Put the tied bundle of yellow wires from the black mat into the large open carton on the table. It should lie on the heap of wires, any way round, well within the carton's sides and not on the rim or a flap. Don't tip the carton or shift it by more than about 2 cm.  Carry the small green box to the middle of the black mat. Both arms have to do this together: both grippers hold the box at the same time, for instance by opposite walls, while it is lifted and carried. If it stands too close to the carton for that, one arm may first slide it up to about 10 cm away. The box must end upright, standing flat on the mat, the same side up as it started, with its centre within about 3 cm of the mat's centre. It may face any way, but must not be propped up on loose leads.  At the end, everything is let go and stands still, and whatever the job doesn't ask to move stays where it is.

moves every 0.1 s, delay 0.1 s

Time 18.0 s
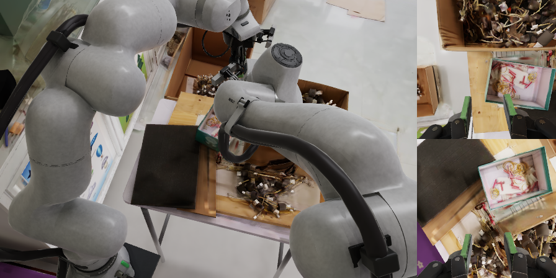C558 R515729409475595518564502577046e551619291 L522731460517598491475496403045e444636371

R482529522499491500500 L481530498497509495500
R483531521500490500500 L484534497497508495500
R483532520500490501500 L486536496497508495500
R484530518500491501500 L487534496497507496500
R485526516500492501500 L490530495497506496500
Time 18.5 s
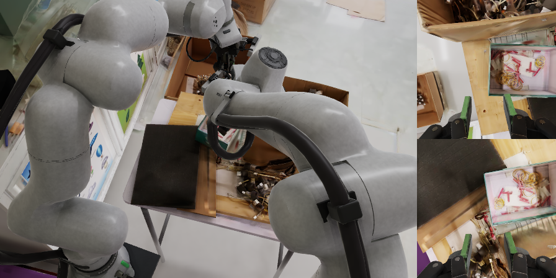C558 R510741413474596513555504584046e546622303 L513741463519598488463496407045e441638375

R487521515501494501500 L494524493498505496500
R489516514501495501500 L496520492498504496500
R491512512501496501500 L498516491498503497500
R492509511501496501500 L498514491498502497500
R493508510501497501500 L499512491498501497500
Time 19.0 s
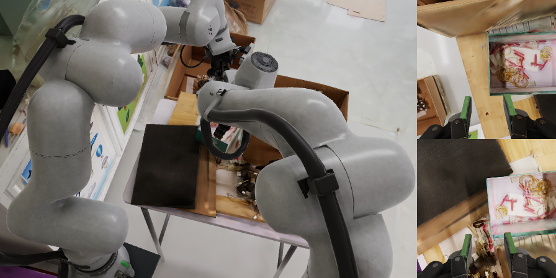C558 R506750416474596510549504587046e542626311 L510750464519597487458496409045e440641378

R493507510501497502500 L498512492497501497500
R494507509501497502500 L498512491497501497500
R494507509501497502500 L498511492497501497500
R496504509 L500508492498501497500
R496502508 L501506491498500497500
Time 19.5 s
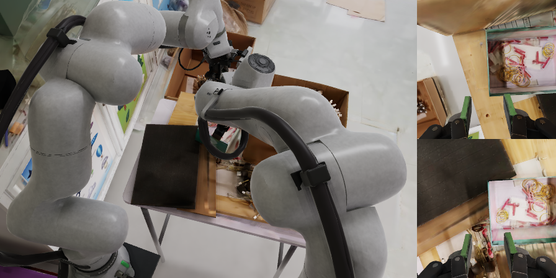C558 R505753416474596508546505589046e541627313 L509753464519597486456496410045e440642379

R497500508 L502503491498500497500
R498498507 L502502490498500498500
R498498507 L501502491498500498500
R498498507 L501502491498500498500
R498498506 L501502491498500498500
R498498506 L501502491498499498500
R498498506 L501502491498499498500
R498498506 L500502492498499498500
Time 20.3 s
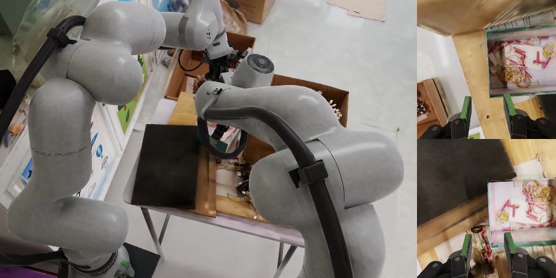C558 R505754417474596508545505589046e541628314 L509754464520597486455496411045e440642379

R498498506 L500501493
R498498506 L500501493
R499499504 L501501493
R499500502 L501501493
L501501493
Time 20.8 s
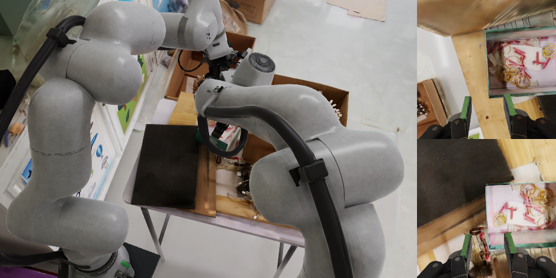C558 R504753418472596509545505589046e541628315 L509754464520597485455496411045e440642380

L501501493
L500501494
L499500496
L499499498
L499498499
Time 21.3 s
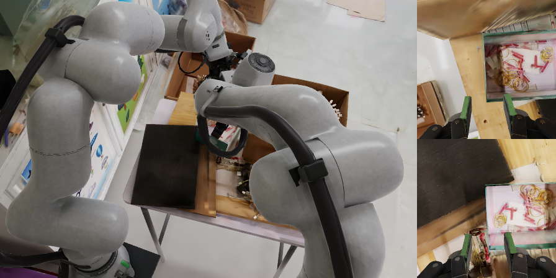C558 R504753418472596509545505589046e541628315 L509755462522596484456495410045e439642380

L499497499
L499497499
L499497499
L499497499
L499497499
L499498499
L499498499
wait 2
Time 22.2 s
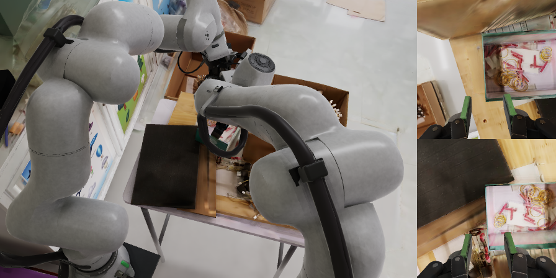C558 R504753418472596509545505589046e541628315 L509754462522596484456495410045e439642379

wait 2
R497512501 L503513498
R494525503 L506525496
R491537504 L509538495
R489546505 L513547495
R489545506 L515548496
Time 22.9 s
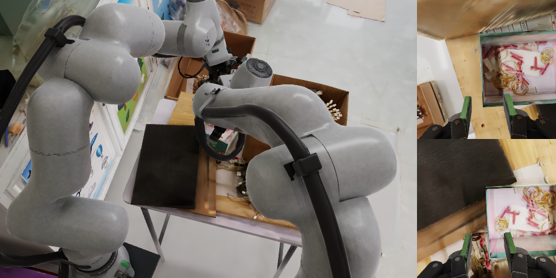C558 R502761419472595509545505589046e539631319 L510761460522596484456495410045e439643380

R490541507 L514546498
R493527506 L510533501
R496514505500500500460 L506520504501501501460
R499503504500500500460 L503510506501501502460
R500498503501500500460 L502505507501501502460
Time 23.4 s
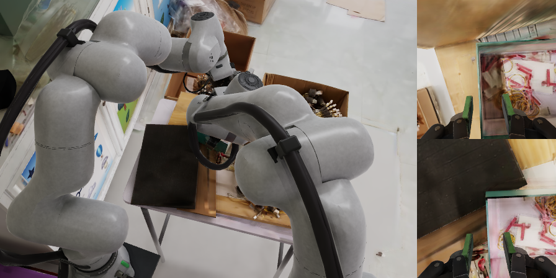C558 R500772420472596509545505589038e536636326 L513771457523596483456495410036e441647384

R500496501501500500468 L502504507501501502469
R500497500500500500477 L502504507501501502479
R500498499500500500487 L501505505501501502490
R503497502 L500507500500501503500
R504497502 L500507500499501503500
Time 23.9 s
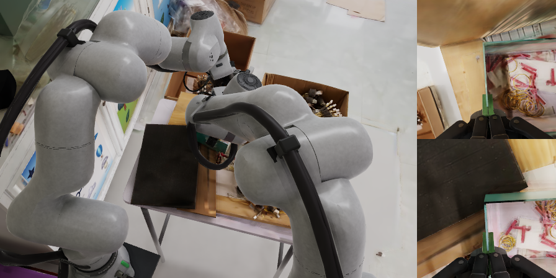C558 R499772420472596509545505589001e536636327 L514771459524596485456497410001e441647384

R504497502 L500507500499501503500
R504497502 L500507500
R503497502 L500507500
R503497502 L500507500
R503497501 L499506500
R503497501 L499504500
R503487500 L499494499
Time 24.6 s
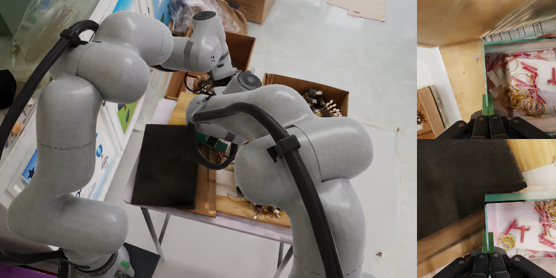C558 R499772420472596509545505589001e536636326 L514771459522596484455496411001e442648384

R502477499 L499484498
R502466498 L498473497
R502457496 L498464495
R502463495 L498468494
R503472494 L498476493
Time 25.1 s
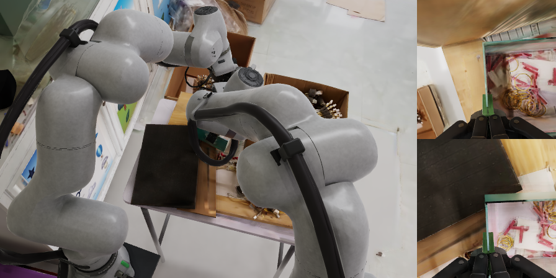C558 R498765421471595510545505589001e537634324 L514766460521596484455495411001e442647383

R503483493 L498485492
R504490492 L499492492
R504493492 L499495491
R504494492 L499495492
R504494492 L499495492
R505494492 L499495492
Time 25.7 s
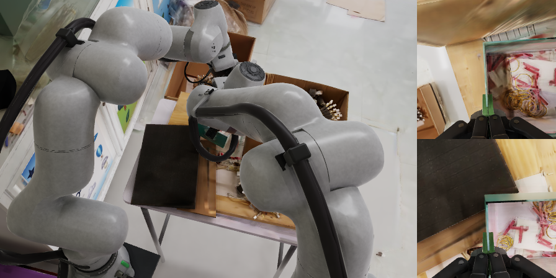C558 R498762421470595510545505589001e538633322 L514763460521597484455495411001e442645382

R504494493 L499495492
R503494494 L498495493
R502495495 L498495494
R502496496 L498496495
R502496496 L498496495
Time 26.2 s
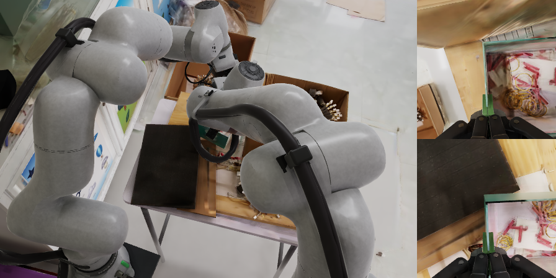C558 R499762420472595509545505589001e538632321 L514763459521597484455495411001e442645382

R502497497 L498496496
R502497498 L498497497
R501498498 L498498497
R501498499 L498498498
R501499499 L498498498
R501498499 L498498498
R501498499 L498498498
R501498499 L498498498
R501498499 L498498498
L498498498
L498498499
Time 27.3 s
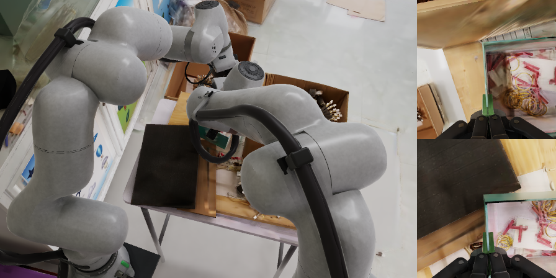C558 R499761419472596509545505589001e538632320 L514762458520597484455494411001e442644381

L498498499
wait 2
R501501501
R501501501
R494502493500497499499 L488501494501497498499
R488502486501493498499 L477500489501494498499
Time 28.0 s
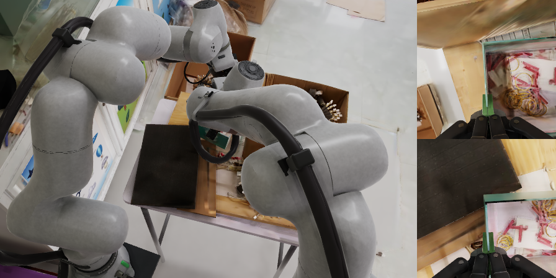C558 R499760419472596509545505589001e538631320 L513762458521596483456494410001e441643380

R481502479501490498499 L465500483502490497499
R477501475501488498499 L457499479502488497499
R478500475501487498499 L458498480503488497499
R478500474502486498499 L457497479504488498499
R479500474502486498499 L457497478504488498499
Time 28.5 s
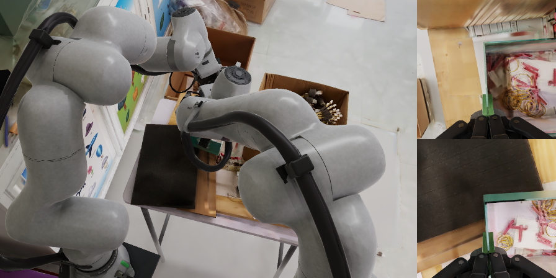C558 R492761411475597505534504594001e536630317 L502762452527595485469494405001e435637374

R480500476502486498499 L459497479504489498499
R480501476502486498499 L457498479504488498499
R479501477502485498499 L456498479505488498499
R480501478502486498499 L458498479505488498499
R480500478502486498499 L458497479505488499499
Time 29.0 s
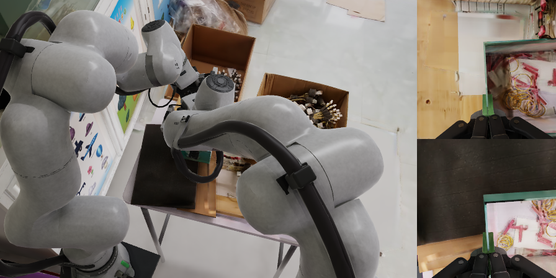C558 R483762401478597502518502598001e535629314 L486762443532594490485495401001e431629364

R479499478502485498499 L457497478505488499499
R480499479502486498499 L459497479504489499499
R481500480502485498499 L458499478504488499499
R481501481502483498499 L457500478504487499499
R486501486501486499499 L465500483504489499499
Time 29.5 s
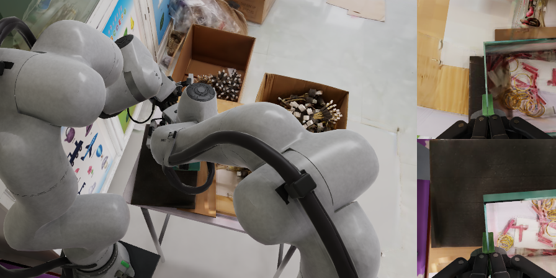C558 R476762393481598500502501600001e533628311 L471762434537593497502496400001e429623352

R485504487501489499499 L470503485504492500499
R485506489501492500499 L473506487504495501499
R486514492501494500499 L479514491504498501499
R486521495501496501499 L483522494504500501499
R489523500 L488523500503501502499
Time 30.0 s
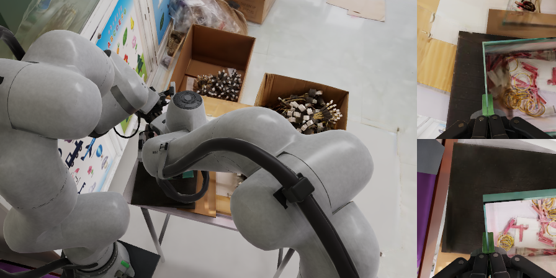C558 R471764386484599497491501600001e532628311 L462764427539592502512497401001e428621346

R491523504 L491522505503501502499
R493521507 L495521508502501502499
R495519508 L497519509
R495515508 L498515510
R495511509 L499511510503502501499
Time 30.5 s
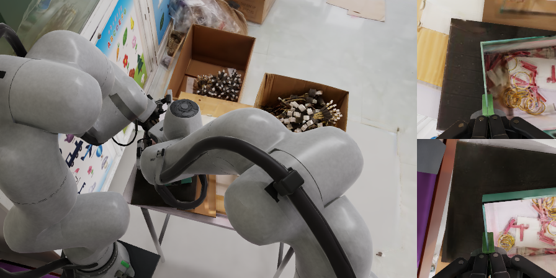C558 R470770384484599497489502599001e530630313 L459769424538593503513497401001e428622348

R495507509502500502537 L500508511503502501537
R495506509502500502537 L500507511503502501537
R495506508501500502536 L500507511502501501535
R494507504500499502526 L501505514503501501525
R493507502500499502517 L501503516503501501515
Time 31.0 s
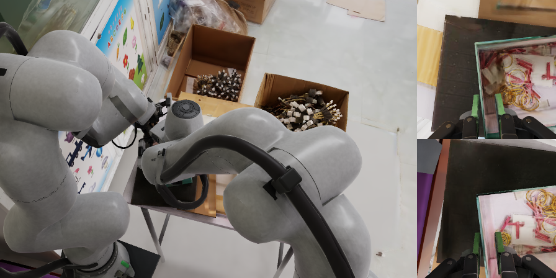C558 R470770386484599498490500600026e529630314 L459771423538593502512497401028e428622350

R492507502500499502508 L501502517504501501500
R492507501 L502502517504501501500
R492507501 L502502517504501501500
R492507501 L502502516503501500500
R492507501 L502502516503501500500
R492507501 L502502516503501500500
R492507501 L502502516503501500500
R492507500 L502502516503501500500
R494495500 L501489516503500500500
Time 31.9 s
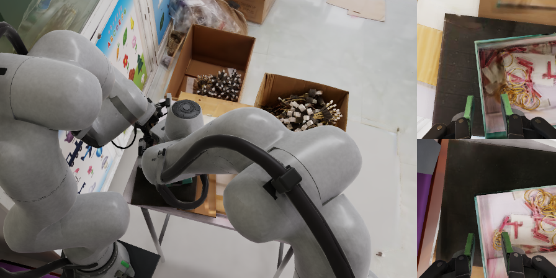C558 R470771386484599499490499600039e530630314 L458772424538593502512497401038e428622350

R496481501 L500477513
R498465502 L498463508
R501452499 L496452501
R503447496 L495447496
R505446494 L494446494
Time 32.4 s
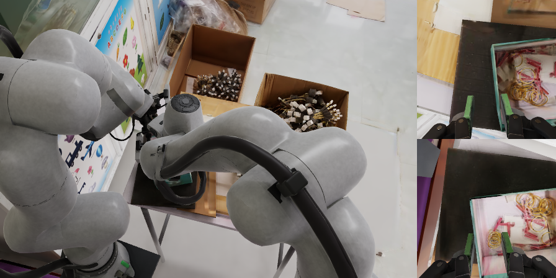C558 R468764388482598500490498600039e531629312 L458764429539592505512501401038e428621346

R505461492 L495460491
R506477492 L496475490
R505490492 L496488489497500502500
R505498493498500498500 L496496488497500502500
R505500493498500497500 L496498489497500502500
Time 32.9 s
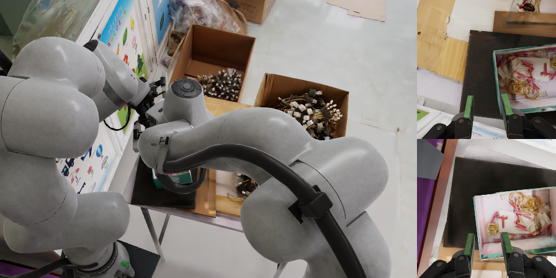C558 R468752388480598500489498599039e535625305 L457753429539592507512502401038e429619335

R505499493498500498500 L497498490497500502500
R505499493498500498500 L497497491497500502500
R505499493 L497496492497500502500
R505499493 L497496492497500502500
R505499493 L497496492497500502500
R504499494 L497496492497500502500
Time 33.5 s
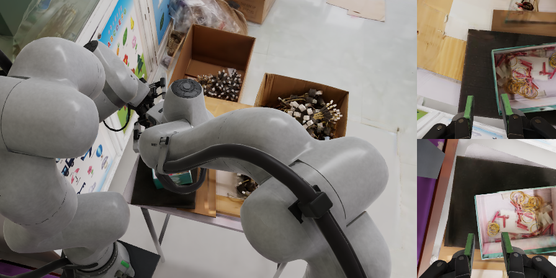C558 R469753388481598499489499599039e535625305 L457753429539592506511502401038e429619335

R503498496 L497496492497500502500
R502497497 L497496492497500502500
R502497498 L498496492497500502500
R501497498 L498496492
R501498498 L498496492
R501498498 L498496492
R501498498 L498496492
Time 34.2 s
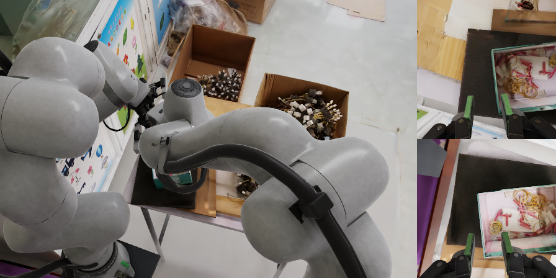C558 R469753387482598498489500599039e535625305 L457754429538592506511501401038e429619335

R501498498 L498496494
R501498498 L498496495
R501498498 L498498497
R501498498 L498499497
R501499499 L499500498
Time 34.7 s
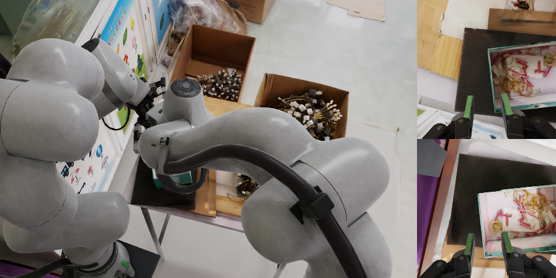C558 R469753387482598498489500599039e535625305 L457752427537593504511500401038e429619334

L499500498
hold
hold
hold
hold
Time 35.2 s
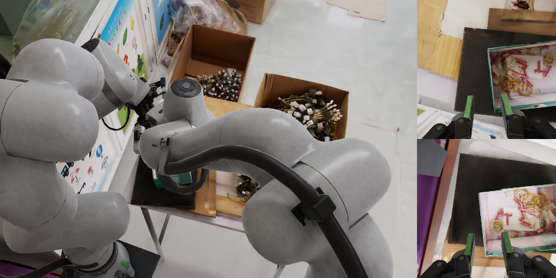C558 R470752387482598498489500599039e536625305 L456752427537593504511499401038e429619333

hold
hold
hold
hold
hold
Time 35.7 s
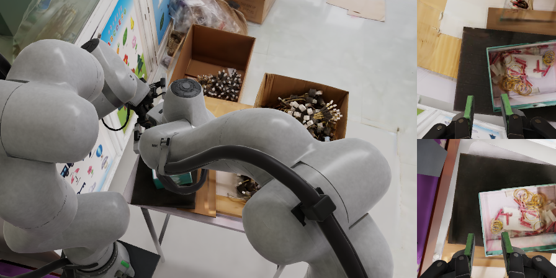C558 R470752387482598498489500599039e536625305 L456752427537593504511499401038e429619333

hold
hold
hold
hold
hold
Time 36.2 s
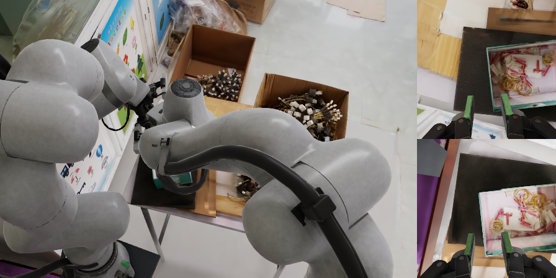C558 R470752387482598498489500599039e536625305 L456752427537593504511499401038e429619333

done
